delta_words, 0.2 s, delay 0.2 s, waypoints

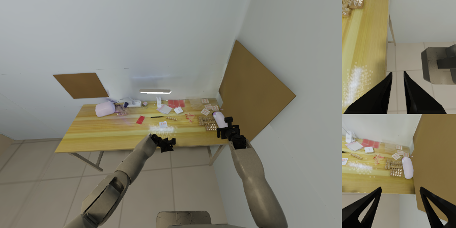R 343 702 453, 6 57 82, 99 -16 3, 89. L -25 903 401, 62 78 2, 2 2 -100, 26. Base. Camera 978, -3 77 64, 100 4 0

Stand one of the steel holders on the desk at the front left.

R right 0 L right 8 down 5 cw 2
